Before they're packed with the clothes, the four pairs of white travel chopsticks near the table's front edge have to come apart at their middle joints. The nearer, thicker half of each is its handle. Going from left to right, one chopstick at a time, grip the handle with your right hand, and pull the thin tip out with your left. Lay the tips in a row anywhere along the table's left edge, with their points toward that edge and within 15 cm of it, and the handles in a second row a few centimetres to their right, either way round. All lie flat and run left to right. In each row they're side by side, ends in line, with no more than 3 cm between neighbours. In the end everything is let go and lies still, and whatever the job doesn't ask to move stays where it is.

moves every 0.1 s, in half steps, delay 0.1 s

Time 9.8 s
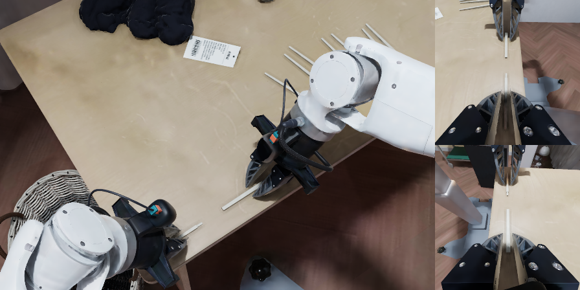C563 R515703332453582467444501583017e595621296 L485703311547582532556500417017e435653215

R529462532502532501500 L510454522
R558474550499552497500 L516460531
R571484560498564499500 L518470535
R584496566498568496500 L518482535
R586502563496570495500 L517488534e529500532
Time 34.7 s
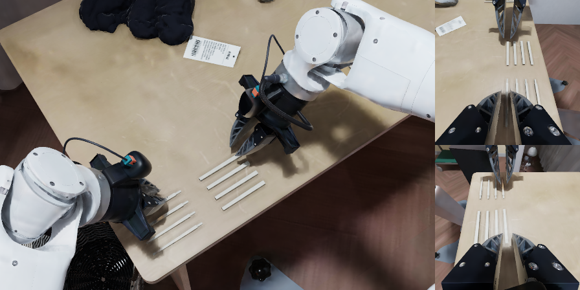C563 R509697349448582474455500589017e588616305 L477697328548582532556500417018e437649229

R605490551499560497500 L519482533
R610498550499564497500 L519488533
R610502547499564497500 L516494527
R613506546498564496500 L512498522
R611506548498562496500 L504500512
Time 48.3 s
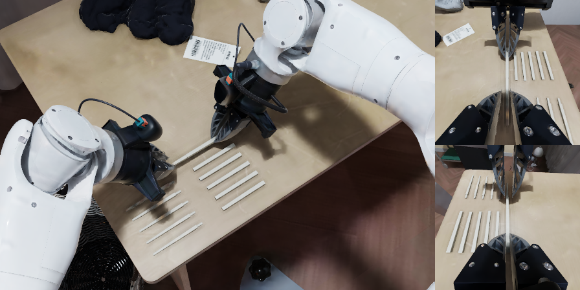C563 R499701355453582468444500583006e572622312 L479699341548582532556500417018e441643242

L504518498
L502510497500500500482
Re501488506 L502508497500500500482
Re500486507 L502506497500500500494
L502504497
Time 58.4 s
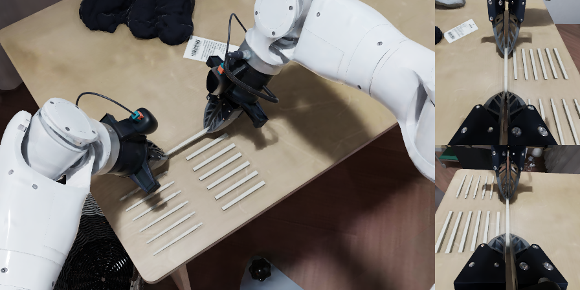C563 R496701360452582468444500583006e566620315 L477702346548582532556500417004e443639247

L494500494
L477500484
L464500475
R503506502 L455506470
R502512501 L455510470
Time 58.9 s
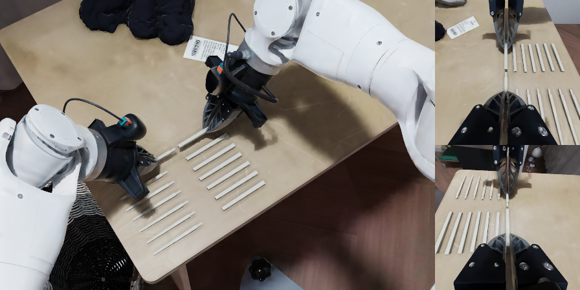C563 R496701359452582468444500583006e565620316 L472701343548582532556500417004e440641244

R500516500 L467512477
R498516496 L482510487
R500514496e492494505 L496506495
R500512496e492494505 L499506497
R504506500499498497514 L498504499500500500515
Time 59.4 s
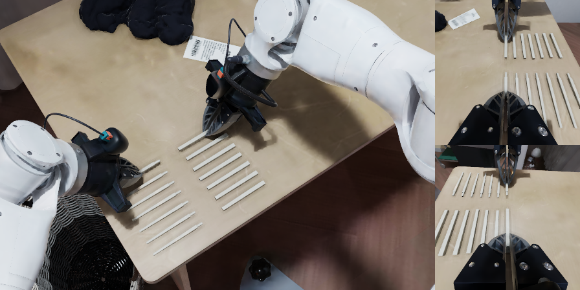C563 R496704359452581468444500583006e564620316 L466704339548582532556500417004e437642240

R502502501501500498513 L500504500500500500515
R498502499500500500509 L500502500500500500510
R499502497
R501490498 L500486500
R498476496 L500472500
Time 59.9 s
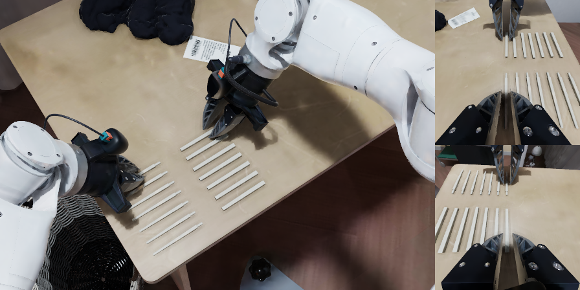C563 R496704360452582468444500583017e565619316 L466704339548582532556500417017e437642240

R516464505500506500500 L505460510
R532460513500514500500 L508456521
R562468522500528500500 L514460530
R583478526500538500500 L517470534
R610490531501546498500 L518484532
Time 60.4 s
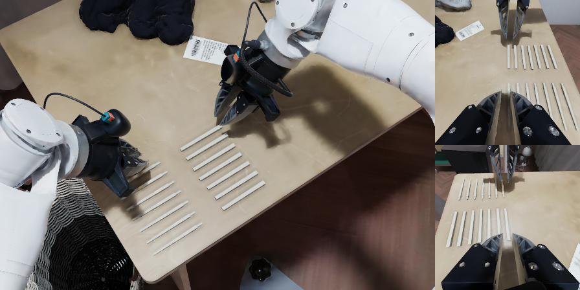C563 R504696363448582475457500590017e575615314 L469695343548582532556500417017e437639243

R620494534501552498500 L518490535
R628500532499554497500 L515494528
R626504531498552499500 L511496521
R626506531498552499500 L504498512
R628506532499554497500 L501498506
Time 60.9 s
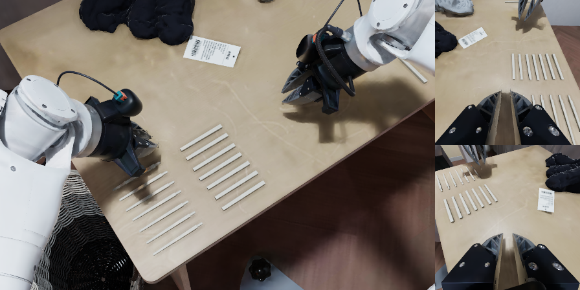C563 R533694372442581502503500600017e595606304 L472694349548582532556500417017e441635250

R628504532499554497500
R626504531498554496500
R628506532498554496500
R630506533499552497500
R631510532499552497500
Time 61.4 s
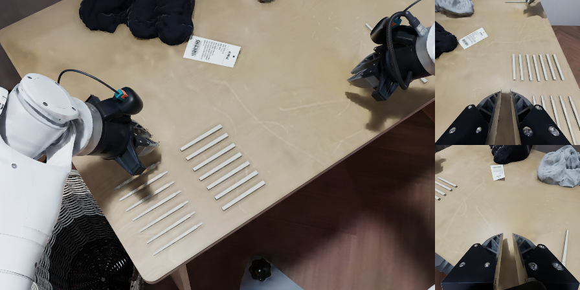C563 R564694382449581529550500586017e603598297 L472693349548582532556500417017e441635250

R629512531498554499500
R614514526497546498500
R597516522498538496500
R560516516501526498500
R538518507498516499500
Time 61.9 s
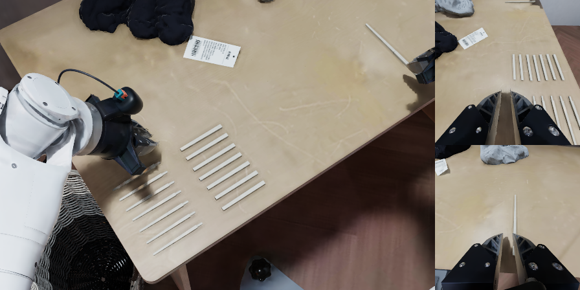C563 R591696390465582546580500560017e604597296 L472693350548582532556500417017e441635250

R518512502498508499500
R507504500
hold
hold
hold
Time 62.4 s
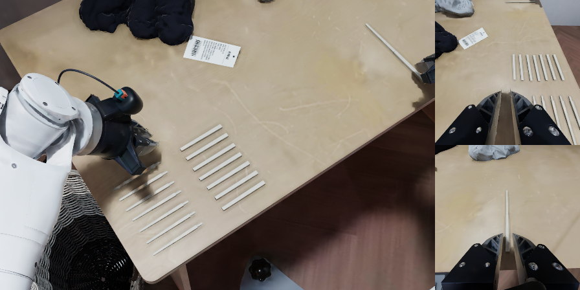C563 R594698391468582548583500555017e603599297 L472693350548582532556500417017e441635250

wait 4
R500516500
R500530500
R497534498
R498526499
R500518500
R498514499
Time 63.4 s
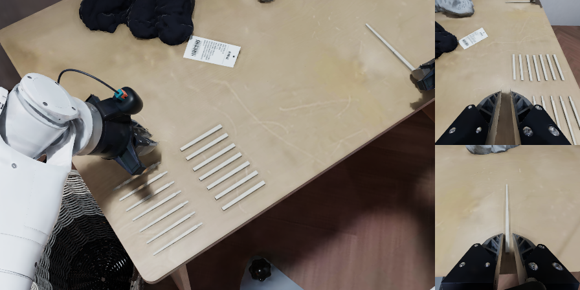C563 R594703391469582548584500555017e602602298 L472693350548582532556500417017e441635250

R498508499500498500483
R498504499500498500483
R500504500500500500494
R498504499
R498492499
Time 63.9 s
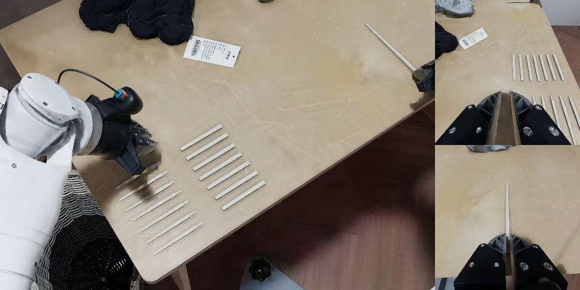C563 R594705391468582548583500555006e601603298 L472693350548582532556500417017e441635250

R497482498
R483470497500492500496
R468464494500486500496
R435470488501474503496
R412476483501462503496
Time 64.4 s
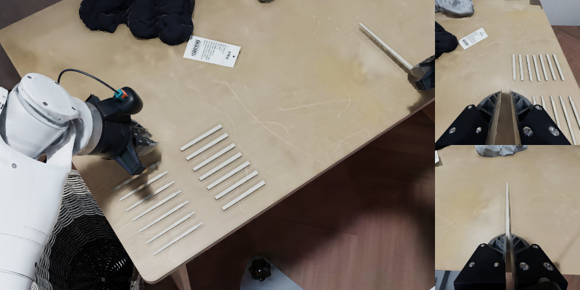C563 R590700389465582545578500562006e603600297 L472693350548582532556500417017e441635250

R387484477501454503496
R375486477502450501496
R366492473501446503496
R364492472501446506496
R368492474502446504496
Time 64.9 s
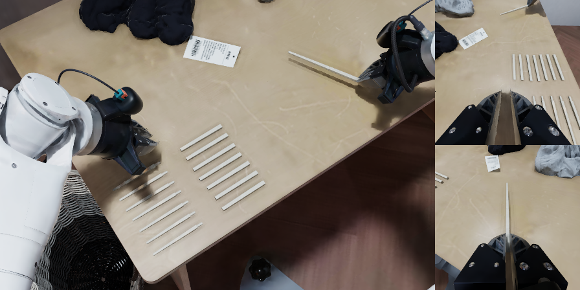C563 R565698382451583527548500588006e602600298 L472693350548582532556500417017e441635250

R366494473501446503496
R363492474500448504496
R367492476502448504496
R368492477502446504496e437550534
R368494474501446503496e423550537
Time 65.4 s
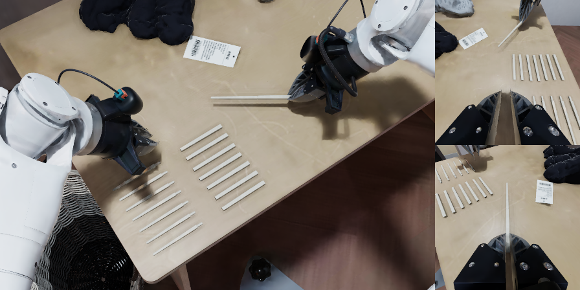C563 R530698373444583497496500600006e590609306 L472693350548582532556500417017e441635250

R368496474500450504496
R370500474501448503496
R388506480501454503496
R402508484501462503496
R437510492500476500496
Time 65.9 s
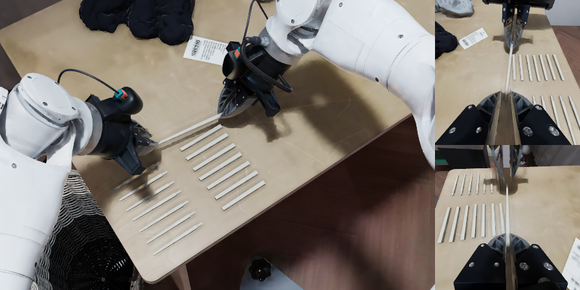C563 R500699365450582472452500588006e568619315 L472693350548582532556500417017e441635250

R458510495500486500496
R484506499
R493500500
hold
hold
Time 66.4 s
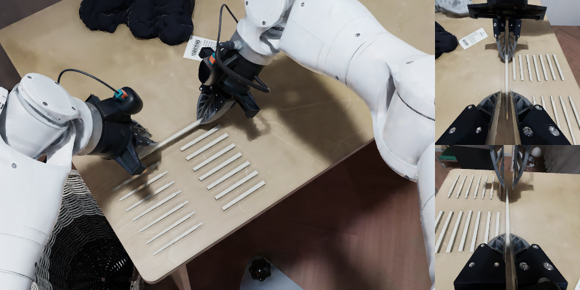C563 R493701364453582468444500583006e557620317 L472693350548582532556500417017e441635250

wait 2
L505518503
L511536505
L511538502
L507532500
L504522498
L503514499
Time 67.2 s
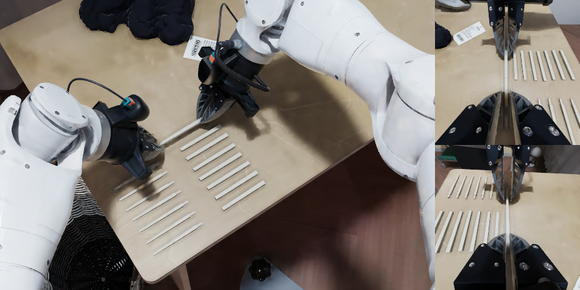C563 R493701364453582468444500583006e557620317 L474700351548582532556500417017e444634252

L501508498500500500483
L500504500500500500483
Re504488505 L500502500500500500494
Re504488505
L497500498
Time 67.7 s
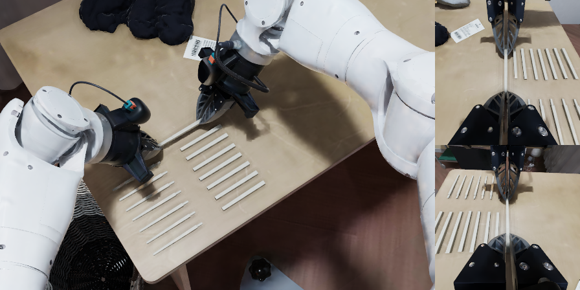C563 R493701364453582467444501583006e557619318 L474702350548582532556500417004e445634252

L493498496
L477500484
L465502473
R504508500 L453508469
R502510501 L455512467
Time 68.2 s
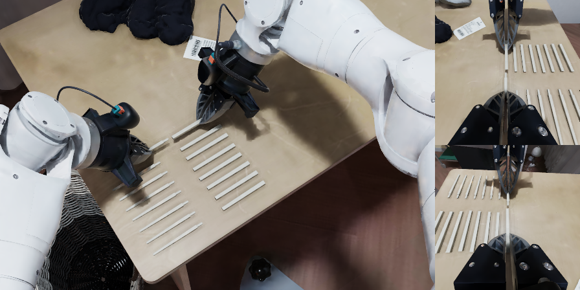C563 R493701364453582467444500583006e557619318 L469701347548582532555500417004e441636249

R500512500 L465512476
R497514498 L481512486
R497514498 L494508494
R499512497 L500508496
R499506497500500500514 L499506497500500500515
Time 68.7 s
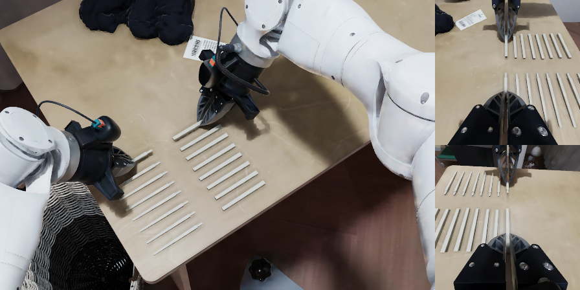C563 R493704364452582468444500583006e555619318 L463703344548582532555501417004e438638245

R499504497500500500513 L499506497498500499515
R499502497500500500509e500490504 L499504497498498499511
Re499488506
R503484502 L500484500
R499468502 L499472497
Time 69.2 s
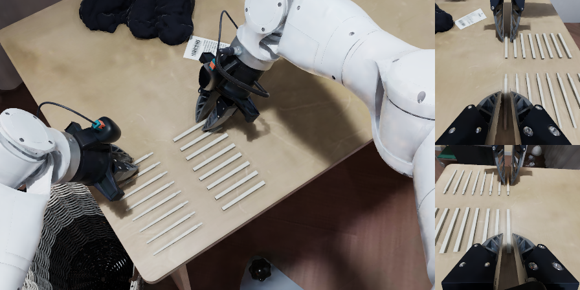C563 R493704364453582468444500583017e556618318 L463703343548582532556500417017e437638244

R509444508500500500540 L488446493500500500540
R521428515499500502540 L478428486502500501540
R529422525501502503540 L464424482502500501540
R537428528500502500540 L458426476502500501538
R531448522499502502527 L461446480502500501525
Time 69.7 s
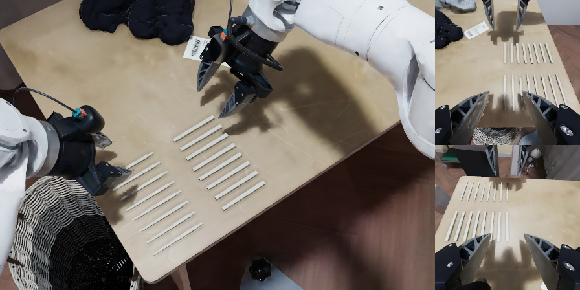C563 R498689367453582468443500582070e562612319 L459689340548582531556499417070e431638241

R521466520501502503512 L469464485502500501510e461484483
R514486508 L485484493e473486490
R503494502 L489496498
hold
hold
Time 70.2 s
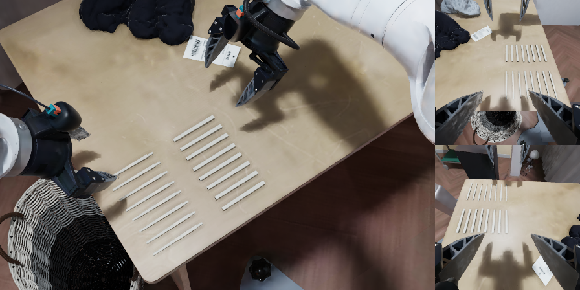C563 R503683371453582468444500583088e564609320 L454683337548582532556500417088e425636238

hold
hold
hold
hold
hold
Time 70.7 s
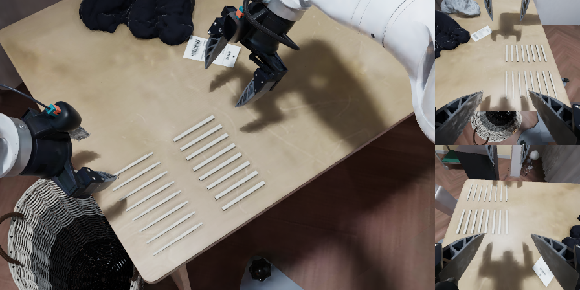C563 R502683370452582468444500583088e565609320 L454683337548582532556500417088e424636238

hold
hold
hold
hold
hold
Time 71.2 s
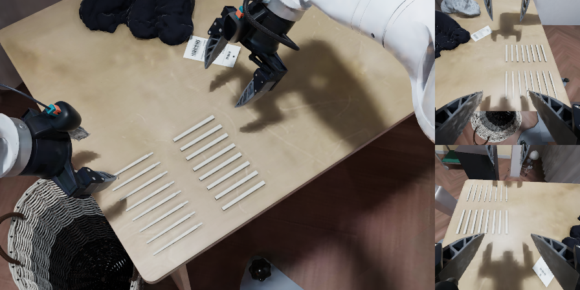C563 R502683370452582468444500583088e565609320 L454683337548582532556500417088e424636238

hold
hold
hold
hold
hold
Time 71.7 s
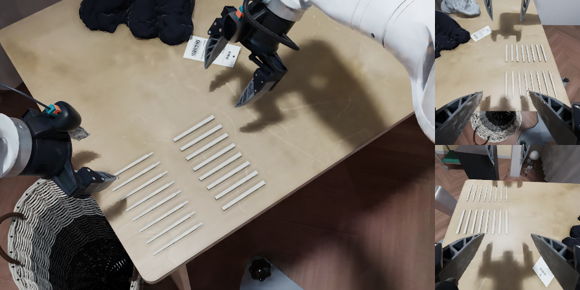C563 R502683370452582468444500583088e565609320 L454683337548582532556500417088e424636238

done
